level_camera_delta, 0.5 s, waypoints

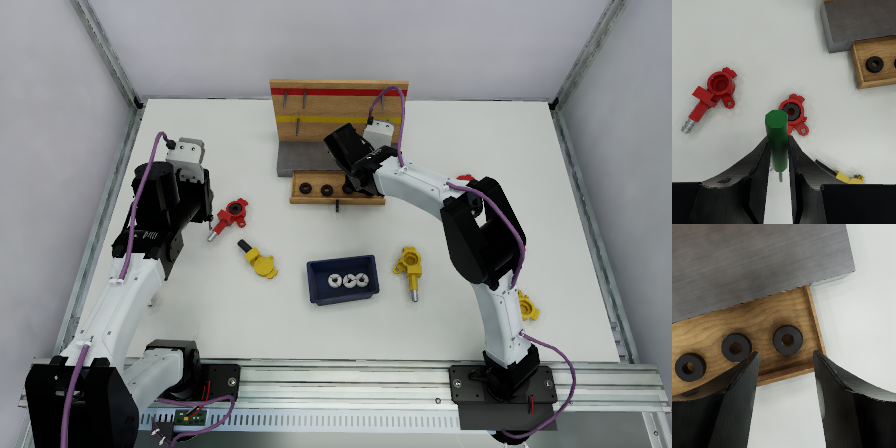R 77 873 613, 20 71 67, 96 -1 -27, 44. L -259 763 506, 14 47 87, 99 1 -16, 15. Camera 938, 0 87 50, 100 0 0

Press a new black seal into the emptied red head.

R499499502500499500499 L500500500500500500485
